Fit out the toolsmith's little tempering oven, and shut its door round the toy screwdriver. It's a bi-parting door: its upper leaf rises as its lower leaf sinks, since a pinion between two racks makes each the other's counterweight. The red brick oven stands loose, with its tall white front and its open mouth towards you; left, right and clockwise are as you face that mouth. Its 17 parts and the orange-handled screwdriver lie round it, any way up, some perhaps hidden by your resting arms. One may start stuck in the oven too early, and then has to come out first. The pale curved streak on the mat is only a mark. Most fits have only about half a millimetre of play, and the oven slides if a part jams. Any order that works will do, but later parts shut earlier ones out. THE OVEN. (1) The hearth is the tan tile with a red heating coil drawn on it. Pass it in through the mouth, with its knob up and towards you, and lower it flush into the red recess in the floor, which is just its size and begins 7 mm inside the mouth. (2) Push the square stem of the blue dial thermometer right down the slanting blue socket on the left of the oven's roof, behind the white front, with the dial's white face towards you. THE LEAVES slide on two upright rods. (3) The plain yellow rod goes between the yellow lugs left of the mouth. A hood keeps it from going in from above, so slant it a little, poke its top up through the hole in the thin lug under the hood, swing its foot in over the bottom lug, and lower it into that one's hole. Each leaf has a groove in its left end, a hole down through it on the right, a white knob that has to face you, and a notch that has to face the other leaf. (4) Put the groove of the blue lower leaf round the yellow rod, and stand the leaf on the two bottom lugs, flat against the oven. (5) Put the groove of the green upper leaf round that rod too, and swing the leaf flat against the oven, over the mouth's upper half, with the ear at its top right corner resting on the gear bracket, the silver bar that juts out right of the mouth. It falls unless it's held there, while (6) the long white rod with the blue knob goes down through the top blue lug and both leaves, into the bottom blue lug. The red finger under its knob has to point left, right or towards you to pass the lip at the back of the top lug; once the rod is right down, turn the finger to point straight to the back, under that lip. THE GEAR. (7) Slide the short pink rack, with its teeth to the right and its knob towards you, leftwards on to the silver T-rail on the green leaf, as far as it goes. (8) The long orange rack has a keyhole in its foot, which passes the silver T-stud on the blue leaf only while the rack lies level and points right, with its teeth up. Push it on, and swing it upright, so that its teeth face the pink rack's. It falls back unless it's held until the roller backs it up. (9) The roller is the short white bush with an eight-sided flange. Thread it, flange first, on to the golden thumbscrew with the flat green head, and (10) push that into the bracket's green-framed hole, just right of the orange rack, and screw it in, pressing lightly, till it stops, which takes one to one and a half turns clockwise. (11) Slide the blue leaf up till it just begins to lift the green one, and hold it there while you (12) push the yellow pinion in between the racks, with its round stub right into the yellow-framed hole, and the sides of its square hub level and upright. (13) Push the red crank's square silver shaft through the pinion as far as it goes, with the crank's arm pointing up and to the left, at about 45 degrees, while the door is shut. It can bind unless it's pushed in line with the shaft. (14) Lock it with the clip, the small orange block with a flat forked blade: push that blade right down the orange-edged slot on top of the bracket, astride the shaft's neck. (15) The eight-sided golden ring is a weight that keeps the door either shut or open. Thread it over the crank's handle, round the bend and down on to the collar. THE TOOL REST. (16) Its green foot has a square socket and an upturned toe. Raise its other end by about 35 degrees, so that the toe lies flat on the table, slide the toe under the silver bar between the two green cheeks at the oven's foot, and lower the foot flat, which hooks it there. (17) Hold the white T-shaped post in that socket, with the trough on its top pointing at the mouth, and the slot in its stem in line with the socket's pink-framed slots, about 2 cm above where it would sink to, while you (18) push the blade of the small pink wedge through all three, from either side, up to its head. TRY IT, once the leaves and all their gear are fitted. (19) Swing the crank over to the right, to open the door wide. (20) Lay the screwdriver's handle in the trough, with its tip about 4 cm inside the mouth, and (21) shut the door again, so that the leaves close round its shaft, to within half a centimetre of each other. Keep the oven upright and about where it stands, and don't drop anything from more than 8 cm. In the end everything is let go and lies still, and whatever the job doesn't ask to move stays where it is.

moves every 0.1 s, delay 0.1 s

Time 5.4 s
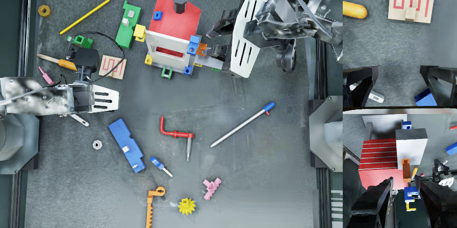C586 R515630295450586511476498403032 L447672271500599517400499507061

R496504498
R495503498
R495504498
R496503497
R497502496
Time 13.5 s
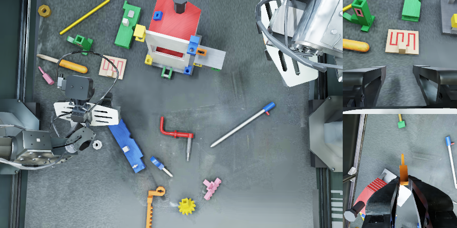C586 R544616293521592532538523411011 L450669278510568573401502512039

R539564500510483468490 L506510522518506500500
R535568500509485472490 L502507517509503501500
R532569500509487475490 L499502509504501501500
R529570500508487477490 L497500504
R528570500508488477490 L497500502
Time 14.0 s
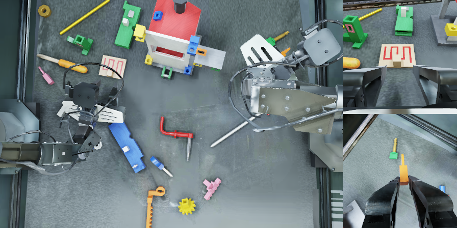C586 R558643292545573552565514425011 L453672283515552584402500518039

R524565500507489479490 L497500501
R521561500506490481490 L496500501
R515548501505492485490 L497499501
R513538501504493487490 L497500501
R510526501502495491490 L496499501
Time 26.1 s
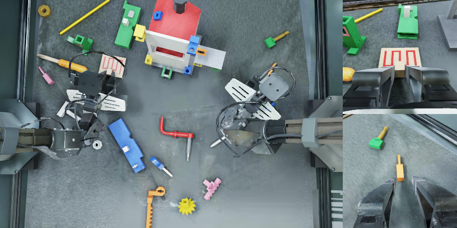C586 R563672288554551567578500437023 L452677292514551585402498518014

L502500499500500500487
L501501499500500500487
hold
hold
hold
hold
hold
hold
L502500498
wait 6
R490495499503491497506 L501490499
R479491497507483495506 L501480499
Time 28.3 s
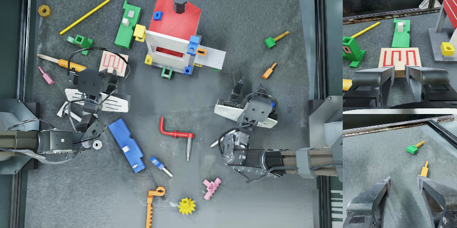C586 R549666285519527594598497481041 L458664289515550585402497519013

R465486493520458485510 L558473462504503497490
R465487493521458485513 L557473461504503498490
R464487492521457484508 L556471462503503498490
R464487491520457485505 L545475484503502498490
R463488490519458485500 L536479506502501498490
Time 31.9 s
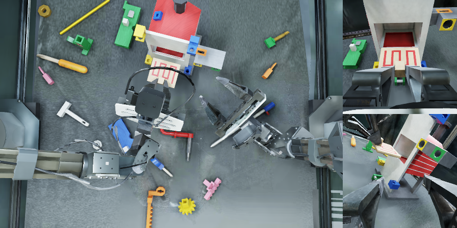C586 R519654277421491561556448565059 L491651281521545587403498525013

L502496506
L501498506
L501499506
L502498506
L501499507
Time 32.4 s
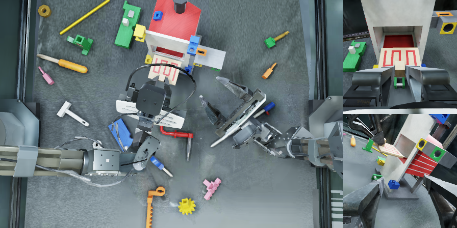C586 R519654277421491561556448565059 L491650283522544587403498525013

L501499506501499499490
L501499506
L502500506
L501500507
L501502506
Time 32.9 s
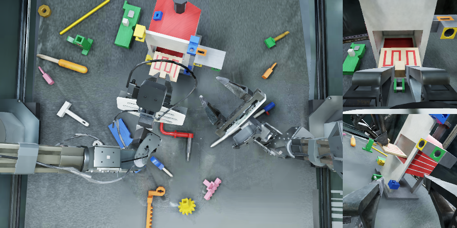C586 R519654277421491561556448565059 L492650285522543588403499525013

L501502506
L501501506501500499490
L501502506
L501503506
L500504506
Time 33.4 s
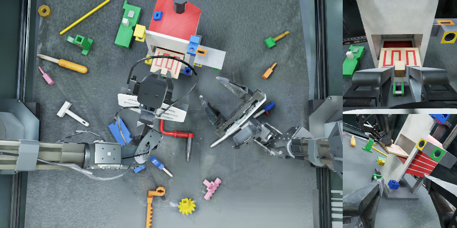C586 R519654277421491561556448565059 L493649286523542588403499525013

L500503506
L500503506
L500503506
L501503506
L501503506
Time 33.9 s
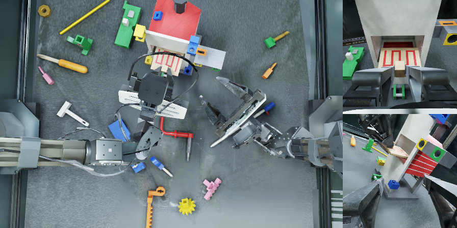C586 R519654277421491561556448565059 L493650288523542588403499525013

L501502506
L501502506501499499490
L501502506
L501502506
L501501507
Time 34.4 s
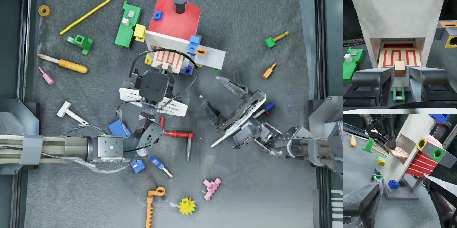C586 R519654277421491561556448565059 L493650290523541588403499525013

L500502506
L501502506
L502502506
L501503506501500500490
L501503506
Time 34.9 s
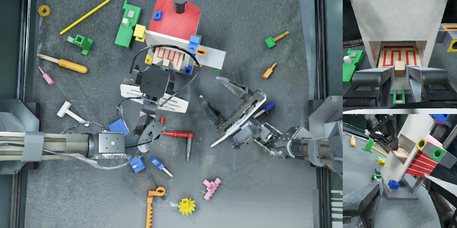C586 R519654277421491561556448565059 L494650292523541588403500525013

L501502505
L500503504
L500503503
L500502503
L500502502
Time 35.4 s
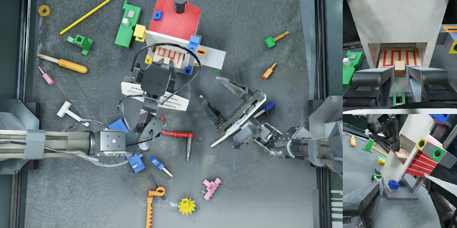C586 R519654277421491561556448565059 L494650293523540589403499525013

L500501502
L499502502
L499502502
L499502502
L499502502
L499502502
L499502502
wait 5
L499501501
hold
hold
hold
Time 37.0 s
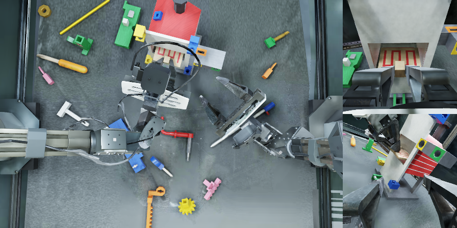C586 R519654277421491561556448565059 L494650294523540589403500525013

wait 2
L500501502
L500501503
L500501504
L501501504
L501501504
L502500504
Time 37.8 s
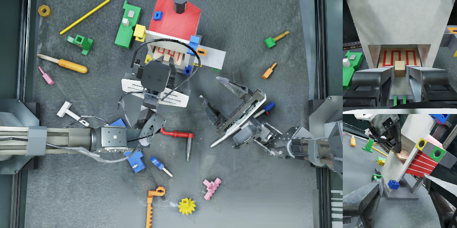C586 R519654277421491561556448565059 L494651295523540589403500525013

L502499504
L502499504
L503499504
L503499504
L504498504
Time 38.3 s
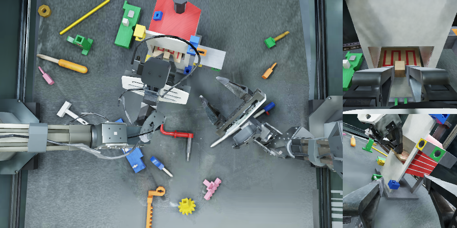C586 R519654277421491561556448565059 L494651297522540589403499525013

L504498505
L504498505
L505497504
L504497503
L504498504
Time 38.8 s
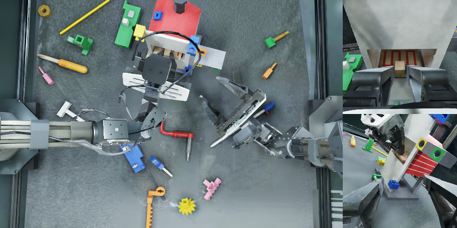C586 R519654277421491561556448565059 L494651299522540589403499525013

L505498504
L505497505
L504497505
L505497504
L504498503
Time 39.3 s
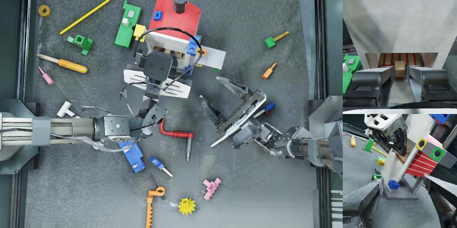C586 R519654277421491561556448565059 L495652300522540589403499525013

L504499503
L504500502
L504500501
L504500501
L504500501
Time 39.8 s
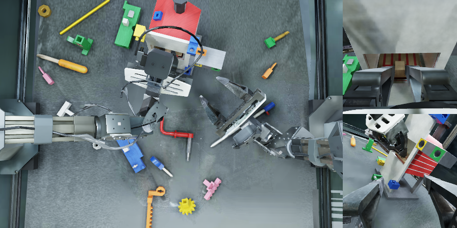C586 R519654277421491561556448565059 L495652301522540589403498525013

L503501501
L503500498
L502500497
L501501496
L500500496
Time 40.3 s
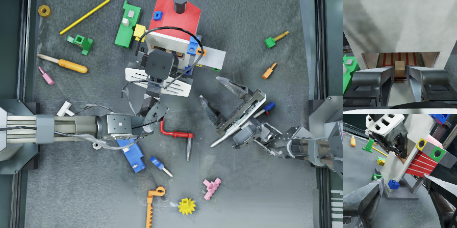C586 R519654277421491561556448565059 L495653302523540589403499525013

L500501497496499500490
L501502497493500501490
L501503498492499501490
L502504498492499500490
L502504498492499500490
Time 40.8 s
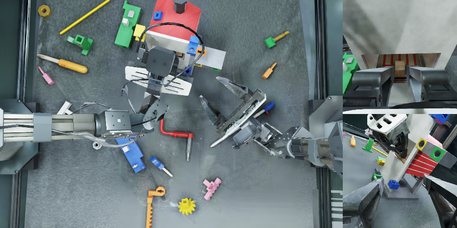C586 R519654277421491561556448565059 L495653302522544587403498525013

L500500500500500500490
L500500500500500500490
hold
L498501500
hold
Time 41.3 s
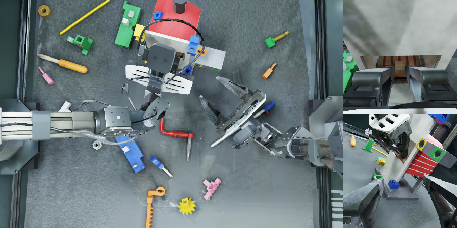C586 R519654277421491561556448565059 L495653302521546586403498525013

L500500499500500501490
L499500499501500501490
L500500498502500502490
L501500498503499502490
L502499497
L504500496
L504500496
L505499496
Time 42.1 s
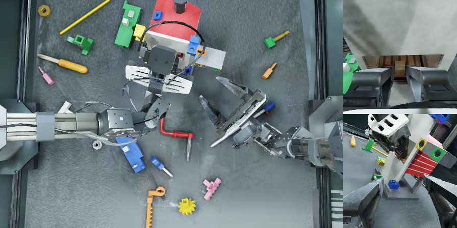C586 R519654277421491561556448565059 L494653303519544588403496523013

L505500495
L505499494
L504499494
L505499493
L504499492
L504499492
L503500492
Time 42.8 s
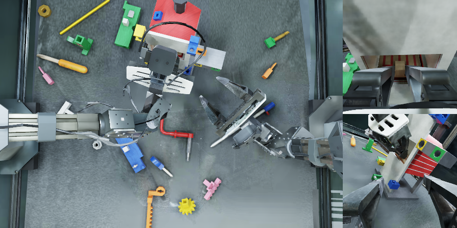C586 R519654277421491561556448565059 L495653302518544588403495523013

L503499493
L503499494
L503499494
L503499495
L503499495
L503499495
L503499496
L503499496
L502499497
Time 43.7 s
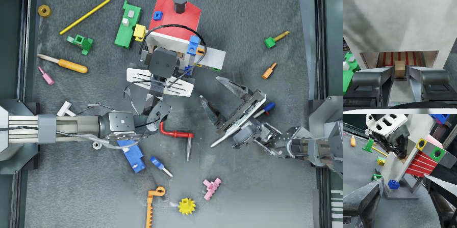C586 R519654277421491561556448565059 L495653301519544588403496523013

L503499497
L502499497
L502499497
L502499498
L502499497
L502499497
L502499497
L500500500
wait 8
L499501501499500500490
L499500501498500499490
L500500500497500498490
L500500500497500498490
L500500501497500499490
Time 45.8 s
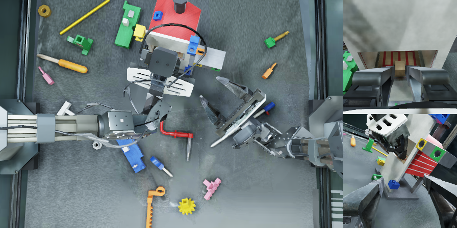C586 R519654277421491561556448565059 L495654301520545587403497524013

L500500501496500499490
L499500501496499499490
L500501501496500499490
L500501502496500499490
L500502501496500499490
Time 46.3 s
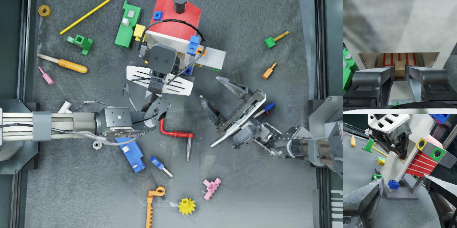C586 R519654277421491561556448565059 L495654301521548585403499524013

L500500500500500500490
hold
hold
hold
hold
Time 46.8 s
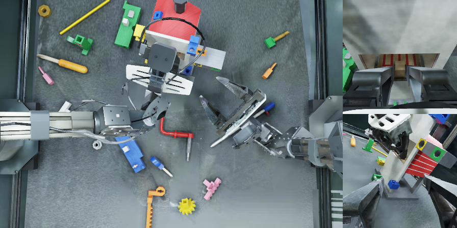C586 R519654277421491561556448565059 L495653301521549585403499525013

L501501499499500500514
L500502499499500500511
L500502499499500500508
hold
hold
hold
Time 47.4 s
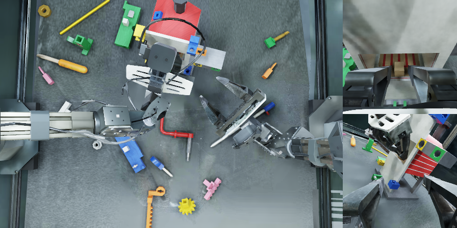C586 R519654277421491561556448565059 L496654301521549584403499525023

R494503488496501499500 L497497491
R489506476492502497500 L495492482
R481509456484504495492 L492489474
R476511444477505493492 L492485471
R474511436471507492489 L490484470499502501500
R475511433467508491493 L489484471498504503500
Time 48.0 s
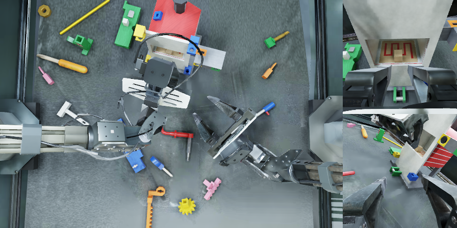C586 R514658264426510566556456570052 L494651292521550584403498526023

R476509431466508491490 L477482465495513509500
R476506429467508492493 L466480460491521515500
R476504427468508492494 L452481457487528520500
R476504426468508492500 L444483458485532522500
R473510437469507493500 L440486459484534524500
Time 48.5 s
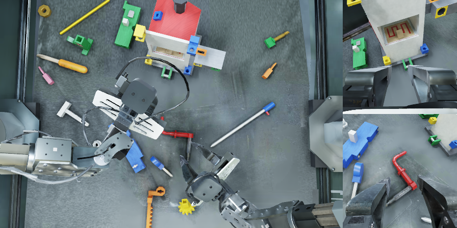C586 R506663235440552561561481577040 L481643275531565570417483553023

R470518449471507493500 L439488460484534524500
R472521474480505495500 L439489460483534525500
R474521495488503498500 L440489458482534525500
R482512505495501500500 L440489458482533526500
R487503502 L441489457483533526500
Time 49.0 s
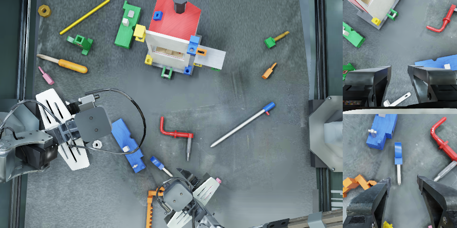C586 R497672221451574547567497574039 L455636257530589533468477592023

R491496497 L441487456484532525500
R493496496 L443483454484532524500
R493495496 L452483458487525519500
R493495496 L459484463490519514500
R494496496 L477490477494510508500
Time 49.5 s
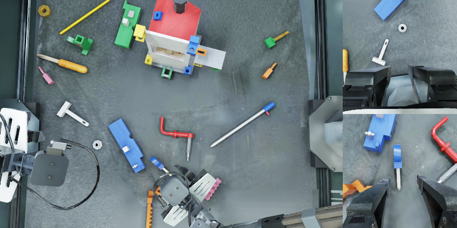C586 R496673222452574546567498574039 L429630239504600504518495598023

R493495496 L493494488496505503500
R493495496 L502498495
R493495496 L504498497
R494496496 L505498497
R494496496 L505499497
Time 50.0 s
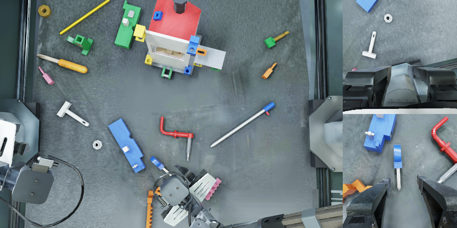C586 R496673222452574546567498574039 L424629235500600500526500597023

R493495496 L505498497
R493495496 L505498498
R494496496 L505498498
R493494497 L506498497
R493495496 L506499497
R493495496 L505499497
R493495496 L505498498
R494496496 L505499498
R493495496 L505499497
R494496496 L505499497
R494496496 L505499497
R493495496 L505499497
R493495496 L505499498
R493495496 L505499498
R493495496 L505499498
R493495496 L504499499
R494496496 L504499499
R493495496 L504500499
R493495496 L504499499
R492497497 L503500498
R491498498 L504500498
R490499499 L504499498
R491497499 L504500499
R490497500 L504499499
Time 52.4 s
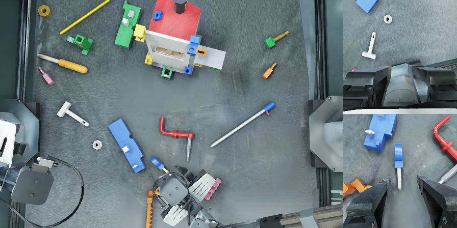C586 R496674222452574546567498574039 L425628235500600500526500597023

R490498501 L504500498
R489499501 L504499498
R490498500 L503500498
R490498500 L503500498
R490498500 L504500498
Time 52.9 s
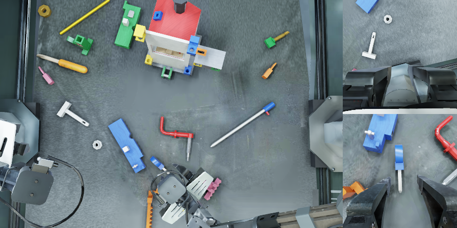C586 R495675223452574546567497574039 L425628235500600500526500597023

R489498501 L504500499
R490497501499499503500 L504500499
R490497501499500503500 L504500499
R490498501 L504500499
R490499501 L504500499
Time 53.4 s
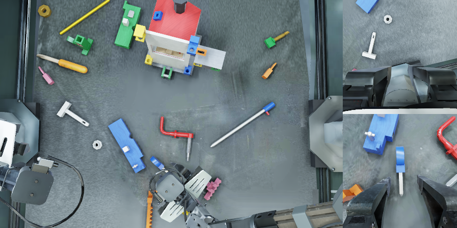C586 R494676224451574546567498575039 L425628235500600500526500597023

R490497500 L503500499
R491498500 L503500498
R490498500 L503499499
R489498502 L503499499
R489499502 L503500499
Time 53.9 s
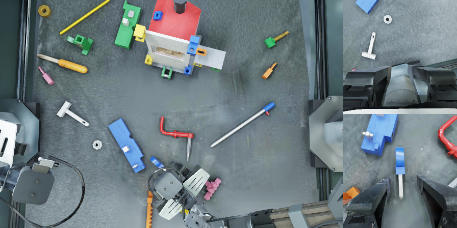C586 R493678224451574546567497574039 L425628235500600500526500597023

R490497501 L502500499
R490498500 L503499499
R489498500 L502499499
R490498500 L502500499
R491499500 L502500499
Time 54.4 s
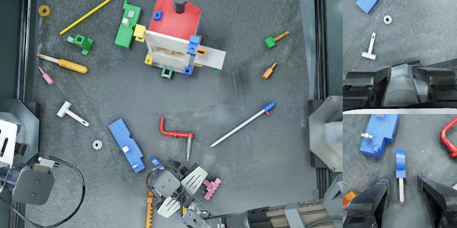C586 R492679225451574546567498574039 L425628235500600500526500597023

R500500500500500500500 L502500499
L502500499
L502500499
L502500499
R499499500 L502500499
L502500499
R499499500500500500461 L502500499
R499499500500500500461 L502499500
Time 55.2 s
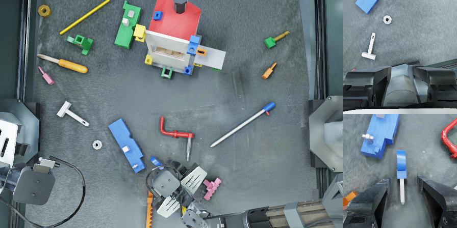C586 R492679225451574546567498574032 L425628234500600499526500597023

R498499500500500501475 L502499499
R498499500500500501488 L502499500
R498499500500499500488
R498499500500499500488
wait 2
R498499500
R498498500
